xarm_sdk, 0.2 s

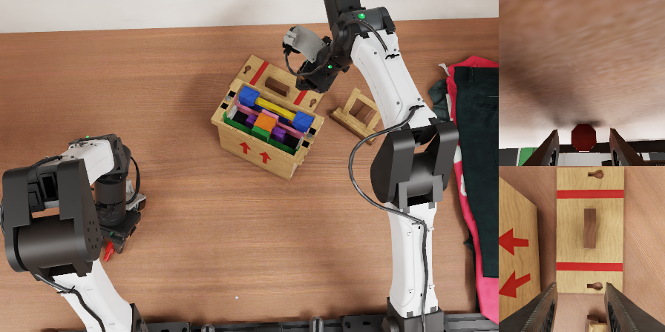R 520 -107 113, 19 36 -91, 84 -55 -4, 39. L 191 316 14, -53 21 -82, -35 -94 -1, 40. Camera 24 31 896, 36 -1 -93, -4 -100 0
right.set_servo_cartesian([519.8, -106.6, 113.5, -177.5, -23.9, 55.8])
right.set_gripper_position(362)
left.set_servo_cartesian([191.0, 316.4, 14.3, -179.1, 34.7, -19.9])
left.set_gripper_position(369)

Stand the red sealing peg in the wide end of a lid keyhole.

right.set_servo_cartesian([543.7, -101.8, 101.2, -179.2, -28.1, 56.5])
right.set_gripper_position(359)
left.set_servo_cartesian([190.9, 316.3, 14.4, -179.2, 34.8, -20.0])
left.set_gripper_position(367)
